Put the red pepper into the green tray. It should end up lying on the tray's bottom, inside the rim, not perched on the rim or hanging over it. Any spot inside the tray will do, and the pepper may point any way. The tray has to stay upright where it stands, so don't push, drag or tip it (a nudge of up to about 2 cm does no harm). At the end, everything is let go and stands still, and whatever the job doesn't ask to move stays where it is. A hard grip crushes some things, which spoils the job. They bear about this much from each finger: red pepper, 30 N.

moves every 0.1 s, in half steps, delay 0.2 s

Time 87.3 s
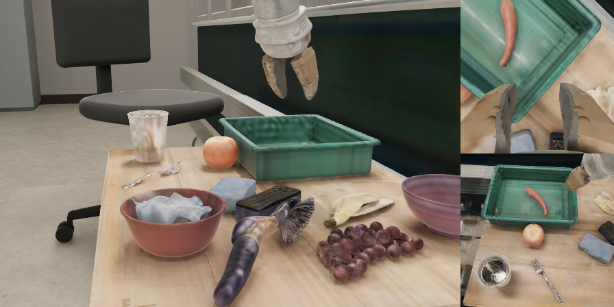C514 R532529482526592530418505557069e474441376

hold
hold
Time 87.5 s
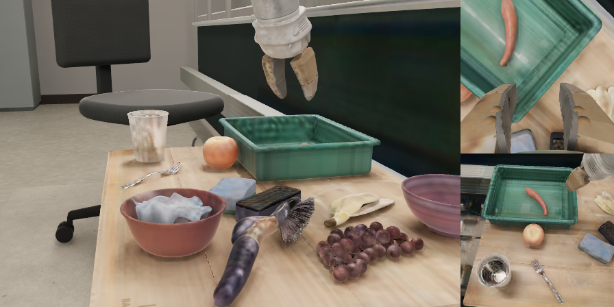C514 R532529482526592530418505557069e474441376

hold
hold
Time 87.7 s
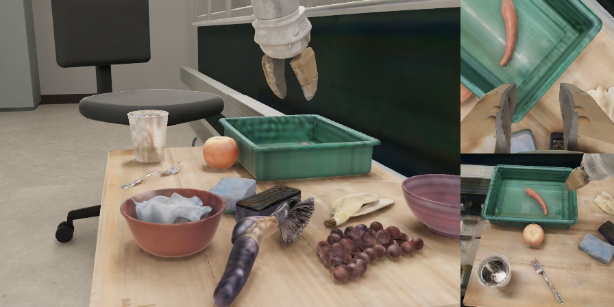C514 R532529482526592530418504557069e474441376

hold
hold
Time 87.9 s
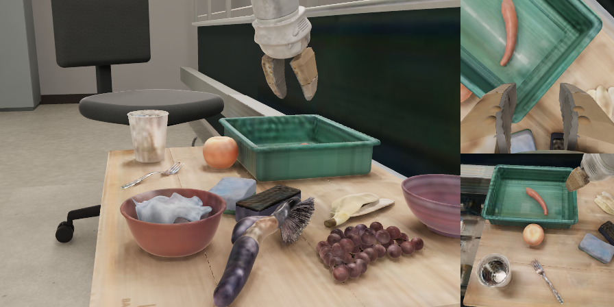C514 R532529482526592530418504557069e474441376

hold
hold
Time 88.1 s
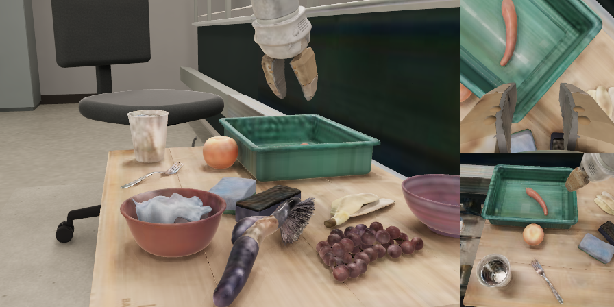C514 R532529482526592530418504557069e474441376

hold
hold
